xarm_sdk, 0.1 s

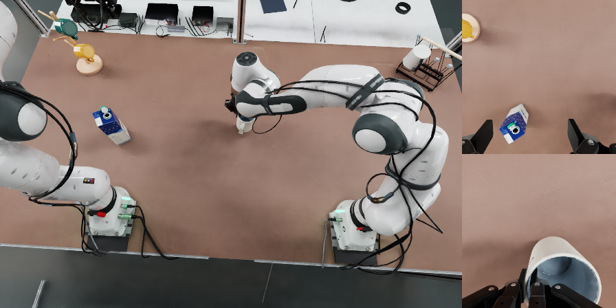R 412 -6 135, -1 3 -100, -14 -99 -3, 10. L 533 477 517, 4 1 -100, 4 -100 -1, 89. Camera -175 4 1117, 37 1 -93, 6 -100 1
right.set_servo_cartesian([412.3, -6.1, 134.6, -178.5, 0.6, -7.8])
right.set_gripper_position(96)
left.set_servo_cartesian([533.1, 476.9, 517.3, -179.5, -2.1, 2.0])
left.set_gripper_position(847)

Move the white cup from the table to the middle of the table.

right.set_servo_cartesian([404.3, 36.8, 98.0, -179.8, -0.1, -8.7])
right.set_gripper_position(0)
